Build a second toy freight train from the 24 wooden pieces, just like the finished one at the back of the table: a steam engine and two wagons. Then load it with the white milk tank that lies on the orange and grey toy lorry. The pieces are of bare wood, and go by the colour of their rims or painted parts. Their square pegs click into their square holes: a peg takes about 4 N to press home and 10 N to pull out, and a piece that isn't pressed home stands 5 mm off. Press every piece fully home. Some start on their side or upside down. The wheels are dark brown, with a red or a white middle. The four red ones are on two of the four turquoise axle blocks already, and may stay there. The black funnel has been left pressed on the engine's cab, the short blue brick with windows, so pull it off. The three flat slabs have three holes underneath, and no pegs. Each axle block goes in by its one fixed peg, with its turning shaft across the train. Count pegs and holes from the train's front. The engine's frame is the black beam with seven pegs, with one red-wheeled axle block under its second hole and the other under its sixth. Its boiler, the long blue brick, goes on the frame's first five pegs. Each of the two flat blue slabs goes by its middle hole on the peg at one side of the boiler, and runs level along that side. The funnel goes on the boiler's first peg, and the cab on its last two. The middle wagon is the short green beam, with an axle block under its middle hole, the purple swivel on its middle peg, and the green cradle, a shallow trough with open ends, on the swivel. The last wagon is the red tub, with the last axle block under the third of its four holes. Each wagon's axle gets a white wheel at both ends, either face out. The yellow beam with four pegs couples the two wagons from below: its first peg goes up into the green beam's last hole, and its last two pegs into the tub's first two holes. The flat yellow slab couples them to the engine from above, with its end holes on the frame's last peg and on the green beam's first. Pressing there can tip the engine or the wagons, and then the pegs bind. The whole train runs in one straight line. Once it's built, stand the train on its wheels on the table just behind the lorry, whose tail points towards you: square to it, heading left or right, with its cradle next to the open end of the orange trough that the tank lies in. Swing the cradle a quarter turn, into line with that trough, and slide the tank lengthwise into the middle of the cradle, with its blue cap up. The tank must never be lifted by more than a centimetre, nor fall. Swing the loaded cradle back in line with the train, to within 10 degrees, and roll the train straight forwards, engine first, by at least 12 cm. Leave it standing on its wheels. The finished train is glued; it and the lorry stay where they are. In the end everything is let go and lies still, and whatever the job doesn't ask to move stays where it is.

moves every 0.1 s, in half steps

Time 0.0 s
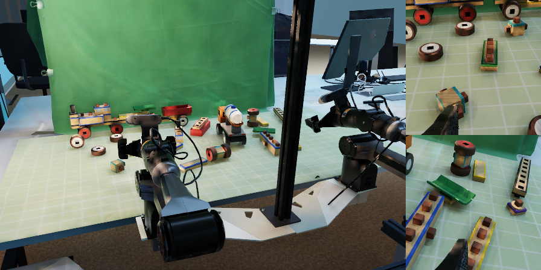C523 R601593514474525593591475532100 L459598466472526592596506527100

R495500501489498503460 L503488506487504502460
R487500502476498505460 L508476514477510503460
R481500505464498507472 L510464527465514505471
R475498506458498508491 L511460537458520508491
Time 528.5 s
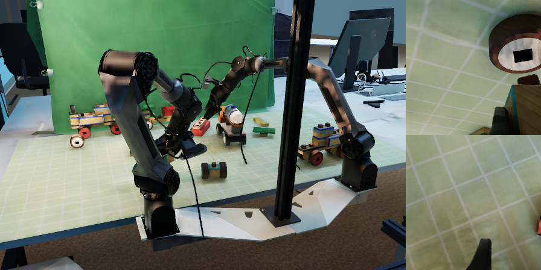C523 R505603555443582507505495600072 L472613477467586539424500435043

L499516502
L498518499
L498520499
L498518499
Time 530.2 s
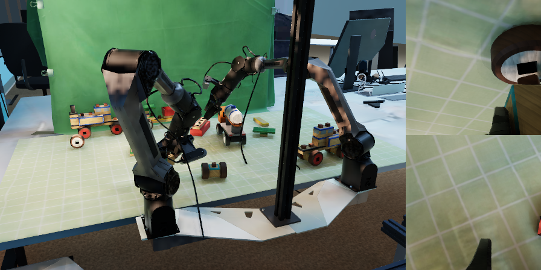C523 R505603555443582507505495600072 L472616477467586539424500435043

L499506497
L502508497
L500510496
L501510498
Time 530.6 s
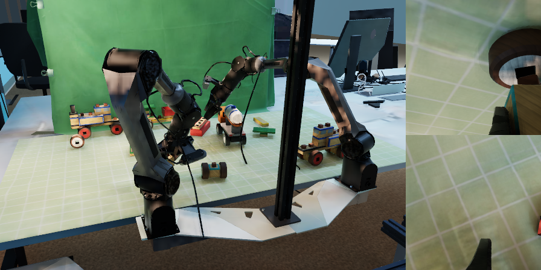C523 R505603555443582507505495600072 L472617477467586538424500435043

L501510498
L501510498
L501508498
L501504498
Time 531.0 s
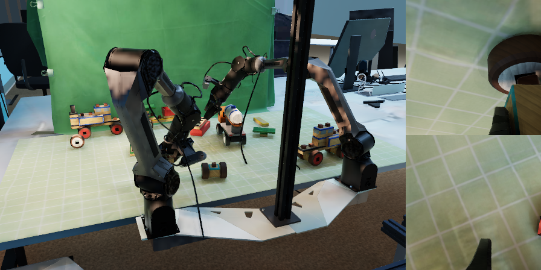C523 R505603555443582507505495600072 L472618477467586538424500435043

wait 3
L503502499
L503504499
L503506499
L502506501
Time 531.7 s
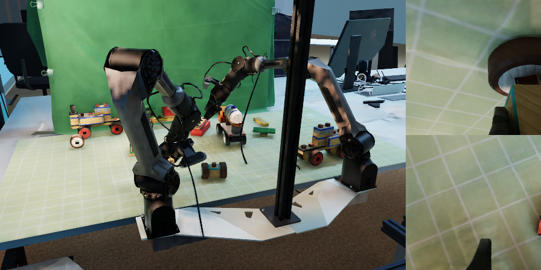C523 R505603555443582507505495600072 L472619477467586539424500435043

L503508499
L502510497
L503512495
L501512494
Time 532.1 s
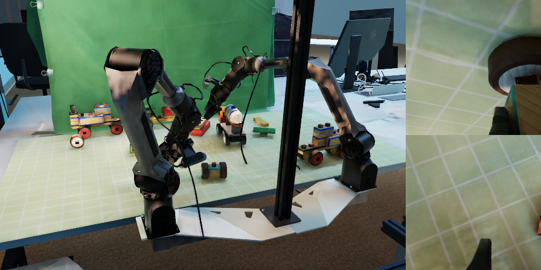C523 R505603555443582507505495600072 L472619477466585540424500435043

L502512492
L502512492
L502512492
L502512492
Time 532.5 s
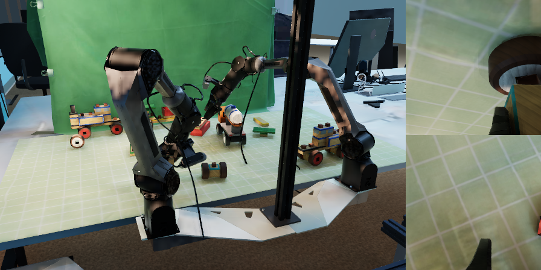C523 R505603555443582507505495600072 L472619477466585540424500435043

L502512492
L502512492
L502512492
L502512492
L502510492
L502510492
L502510492
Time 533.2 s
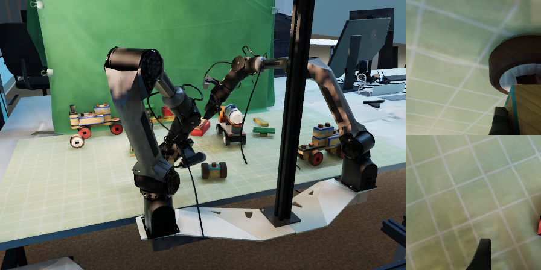C523 R505603555443582507505495600072 L471619477466585541424500436043

L502510492
L502510492
L502510492
L502510492
L502510492
L502508492
L500504496499488497490
L499498497498474496490
L498492499499462495490
L499486502498454496490
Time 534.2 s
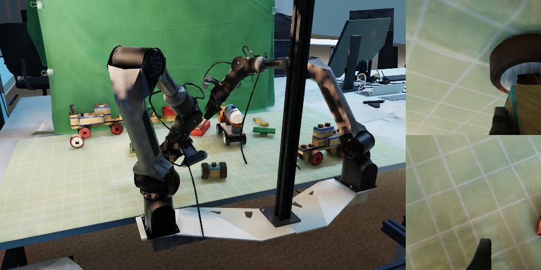C523 R505603555443582507505495600072 L471619477463586536432501427043

L499482502499450497490
L500480500499448497490
L500476500500448500490
L502472501500448500490
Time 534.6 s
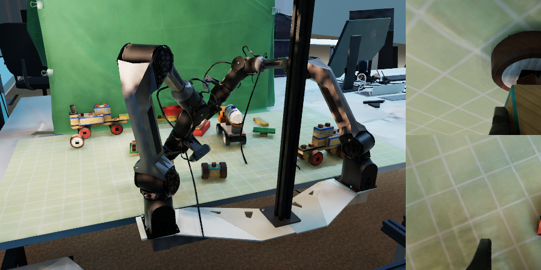C523 R505603555443582507505495600072 L471618477457587524454501411043

L504470498501448503490
L505470496501448503490
L505480496501460503490
L505490496499470502490
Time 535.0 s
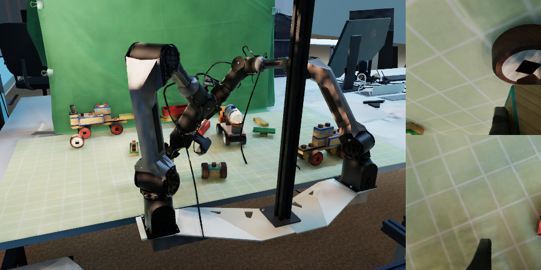C523 R505603555443582507505495600072 L472616477452587512476501403043

L503498499499484502490
L502502501499490502490
hold
L501494503
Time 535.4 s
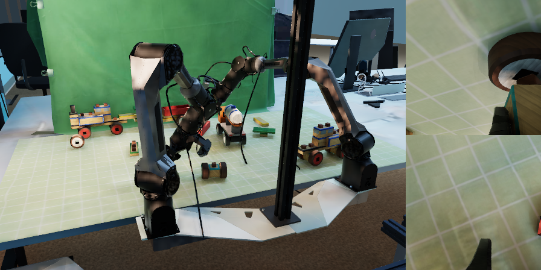C523 R505603555443582507505495600072 L472617476450586509481499402043

L501492503
L502490504
L502490504
L501490503
L502490504
L502490504
L502490504
L501490503
L501490503
L501490503
L502490504
L502490504
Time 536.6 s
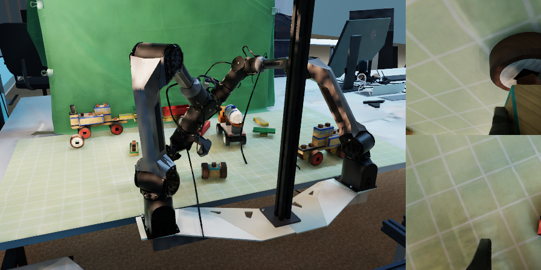C523 R505603555443582507505495600072 L472617477450586509481500402043

L501492503
L500494500
L498494499
L498494499
L498494499
L500494500
L498494499
L500494500
L500494500
L500494500
L500494500
L500496500
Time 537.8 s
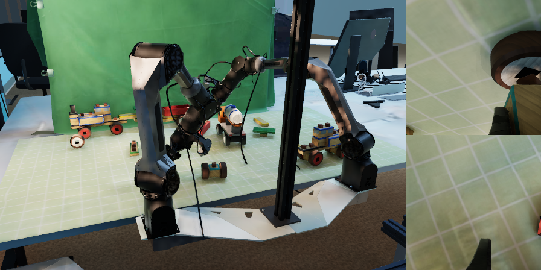C523 R505603555443582507505495600072 L472617477450586509481500402043

L498498499
L498502499
L499504497
L499504497
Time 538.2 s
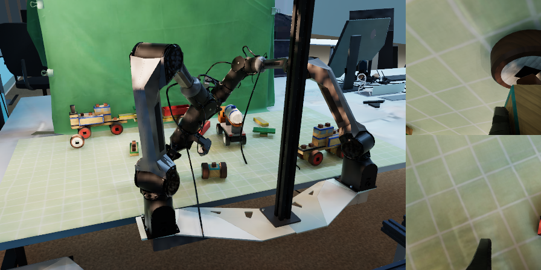C523 R505603555443582507505495600072 L472617477450586509482500402043

L499504497
L499504497
L499504497
L499504497
L499504497
hold
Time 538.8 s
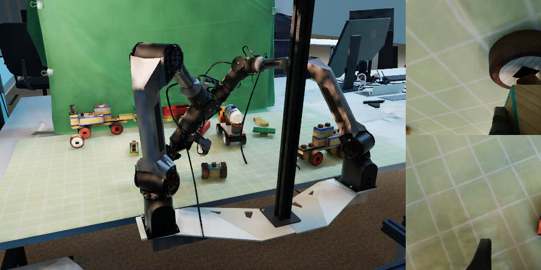C523 R505603555443582507505495600072 L472617476450586509482500402043

hold
hold
hold
hold
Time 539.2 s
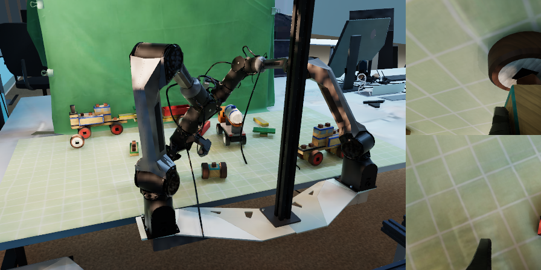C523 R505603555443582507505495600072 L472617476450586509482500402043

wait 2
L502502501
L502504501
L502506501
L499508502
